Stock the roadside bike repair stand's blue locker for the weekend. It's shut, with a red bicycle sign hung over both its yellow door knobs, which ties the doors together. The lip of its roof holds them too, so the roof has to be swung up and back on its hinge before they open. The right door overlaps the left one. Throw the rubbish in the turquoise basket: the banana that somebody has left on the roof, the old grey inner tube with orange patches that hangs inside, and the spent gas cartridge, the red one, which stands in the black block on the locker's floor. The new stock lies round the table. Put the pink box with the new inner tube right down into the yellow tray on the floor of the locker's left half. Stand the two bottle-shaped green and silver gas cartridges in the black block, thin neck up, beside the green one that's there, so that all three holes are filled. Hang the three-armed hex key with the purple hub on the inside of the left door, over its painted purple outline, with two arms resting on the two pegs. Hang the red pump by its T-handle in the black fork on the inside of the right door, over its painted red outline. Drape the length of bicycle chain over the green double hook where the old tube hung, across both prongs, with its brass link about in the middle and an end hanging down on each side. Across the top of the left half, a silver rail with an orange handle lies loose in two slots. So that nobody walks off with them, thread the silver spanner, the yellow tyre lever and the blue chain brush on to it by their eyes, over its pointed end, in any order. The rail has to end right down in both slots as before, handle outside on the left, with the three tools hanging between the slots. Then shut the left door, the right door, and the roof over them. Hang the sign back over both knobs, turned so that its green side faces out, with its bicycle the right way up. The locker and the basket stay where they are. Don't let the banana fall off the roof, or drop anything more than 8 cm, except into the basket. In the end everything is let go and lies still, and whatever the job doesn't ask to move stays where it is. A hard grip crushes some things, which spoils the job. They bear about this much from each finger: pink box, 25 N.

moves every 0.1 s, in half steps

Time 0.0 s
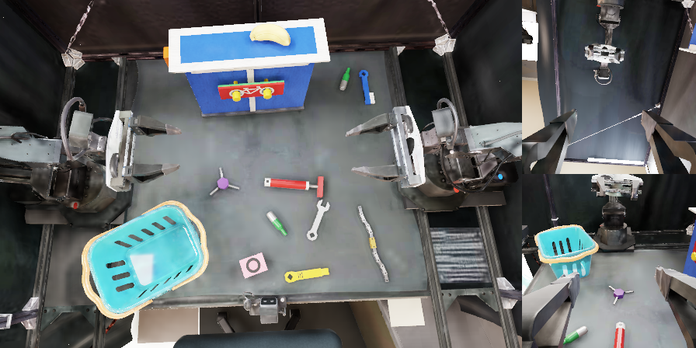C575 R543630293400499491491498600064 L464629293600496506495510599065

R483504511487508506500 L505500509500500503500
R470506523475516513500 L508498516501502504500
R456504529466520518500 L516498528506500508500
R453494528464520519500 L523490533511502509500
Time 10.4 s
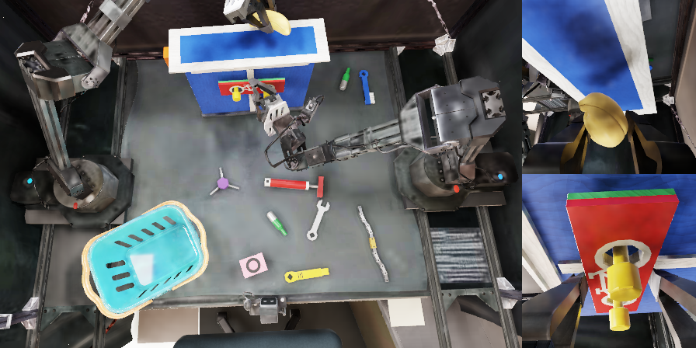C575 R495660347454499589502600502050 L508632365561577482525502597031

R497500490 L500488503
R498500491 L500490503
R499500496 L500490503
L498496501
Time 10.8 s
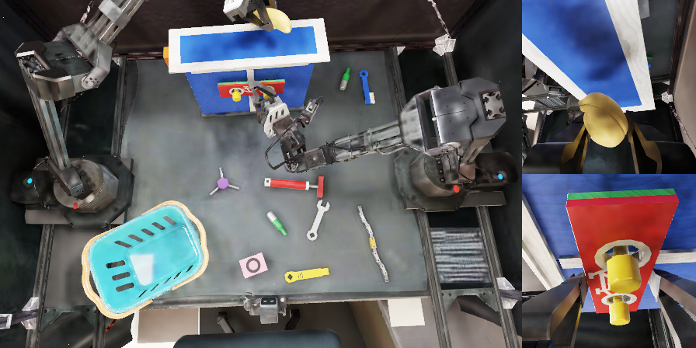C575 R495660346453499588502600502050 L508631365562577483524502597031

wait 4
R499500493
R500500487
R501500489
R500500487
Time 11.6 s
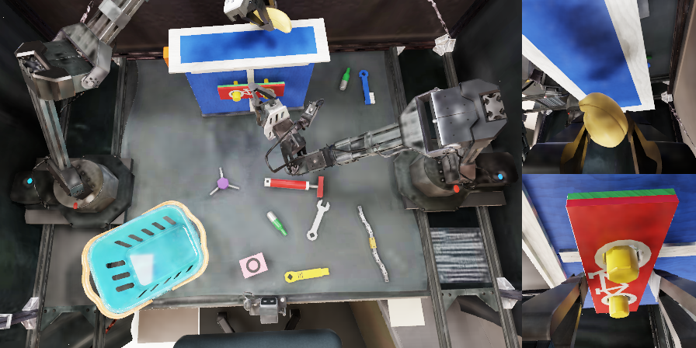C575 R495660344453499588501600502050 L508631365562577483524502597031

R501498486
R501500489
R501500489
R503500487
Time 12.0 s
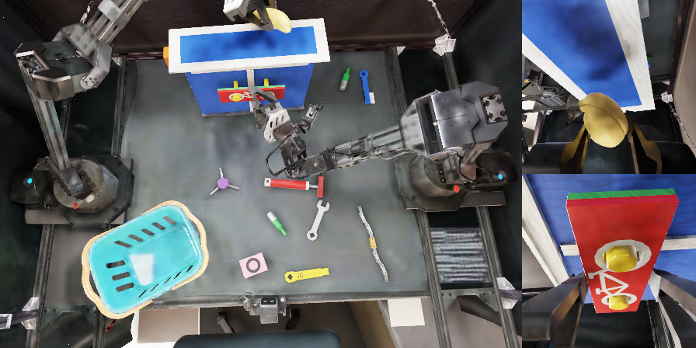C575 R495660342453499588501600502050 L508631365562577483524502597031

R502498490
R503500487
R503498487
R504500489
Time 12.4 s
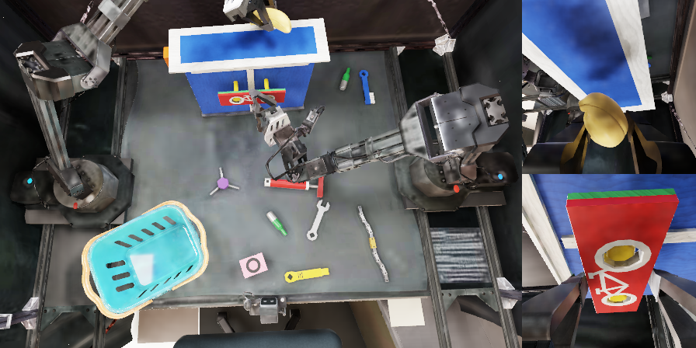C575 R495660340453499588501600502050 L508631365562577483524502597031

R503498487
R503498487
R502498490
R501498489
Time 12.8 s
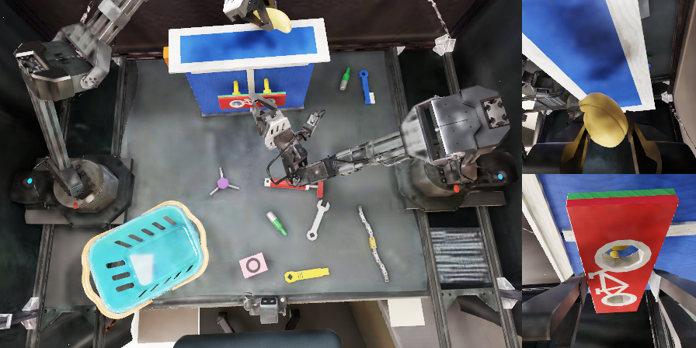C575 R495660337453499588501600502050 L508631365562577483524502597031

R501498486
R501496489
R501498494
hold
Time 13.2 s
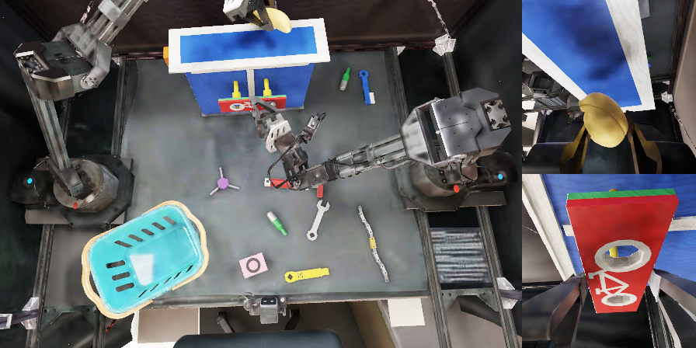C575 R495660336453499588502600502050 L508631365562577483524502597031

R503496503
R501496502
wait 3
R500498484 L486488477
R503500466 L470474455498502501490
R503500453 L462464438
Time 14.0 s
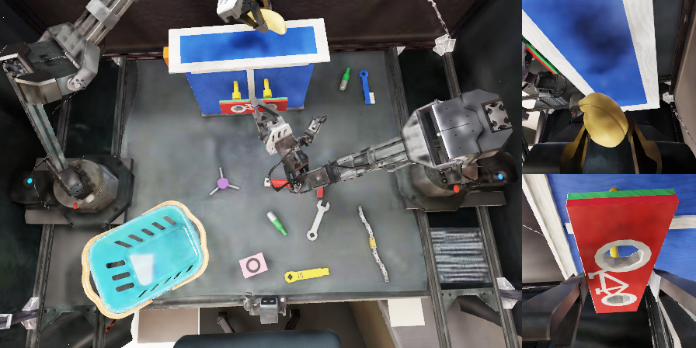C575 R496660334454499589502600502050 L505629362562577483524502597031

R501500455500490500490 L463478427500506503490
R502500467500482500490 L462494423500508503490
R505500475500476500490 L460504424500510503490
R504504483500480500490 L472508448500506503490
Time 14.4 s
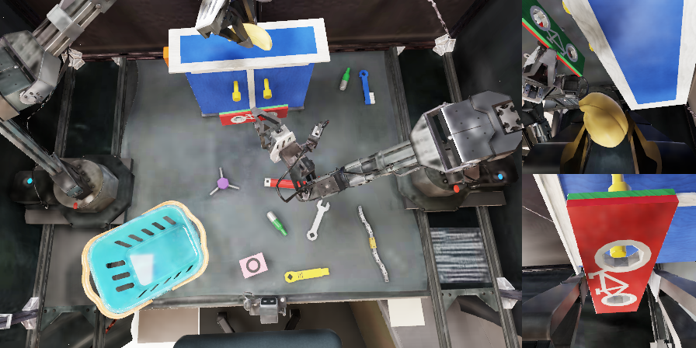C575 R496659327445499584501600502050 L497624349560577481527503596031

R506504482500480500490 L472512448498508504490
R506504479500478497490 L467516439498510507490
R508500475500474497490 L461518428498512507490
R506504482500480497490 L472516448497510505490
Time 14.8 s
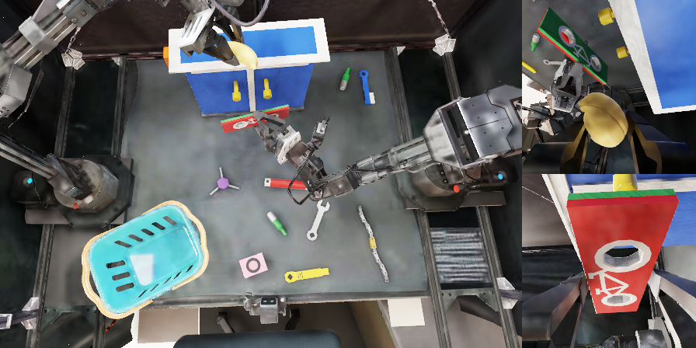C575 R497658325436498577501600503050 L491625339558578478531504595031

R506504482499480498490 L473518449497510505490
R509504480500476497490 L468524443496512508490
R510502478500474497490 L464524429496516508490
R511504488500482497490 L474522444496512508490
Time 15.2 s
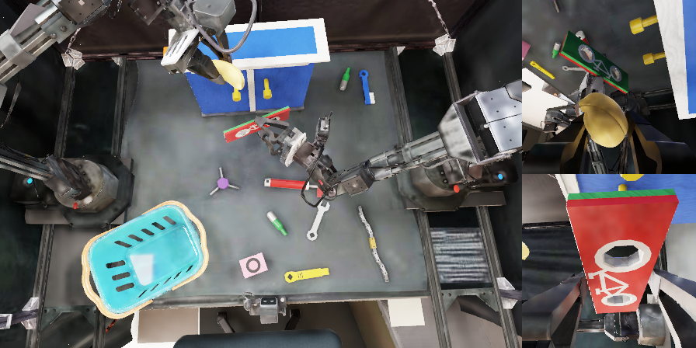C575 R498656320426498567500600503050 L485626329555579474536506593031

R509506489500482497490 L472524448496512508490
R511504491499480498490 L465530443495514509490
R514502488499476498490 L462530433495518509490
R512506493500482497490 L473526449495514509490
